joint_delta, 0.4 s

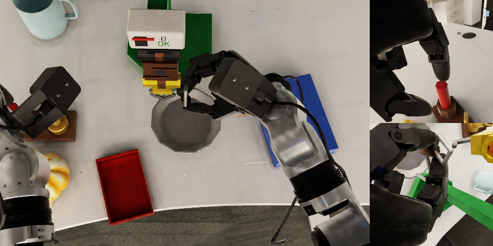R joints -23 -6 12 10 -19 25 19, 334 4 131, -12 86 -49, 99 14 0, 16, tips 4 73 129, 2 96 125, -44 44 62. L joints -27 27 -5 23 54 35 -15, 370 270 107, 12 -3 -99, -92 -39 -10, 36, tips 15 -59 131, 14 -101 134, -33 -36 59. Camera 65 55 777, 34 -6 -94, -18 -98 0

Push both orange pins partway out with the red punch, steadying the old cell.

R500500500500500500500484t500500500 L455496511595479455545506t500500500i500501500
